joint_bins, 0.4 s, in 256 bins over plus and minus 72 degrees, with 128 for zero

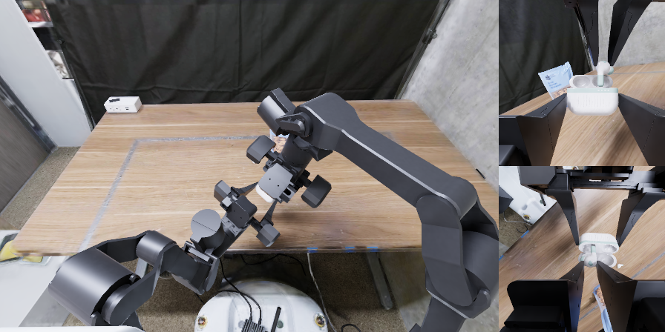R joints 35 108 109 -74 2 -107, 346 -20 189, 26 14 -96, 60 76 27, 14. L joints -28 103 23 82 14 15, 349 17 144, 74 -67 5, -63 -72 -28, 56. Camera -15 51 631, 69 0 -73, -1 -100 -1

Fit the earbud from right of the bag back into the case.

130 128 122 134 129 130 26 128 128 128 128 128 128 49
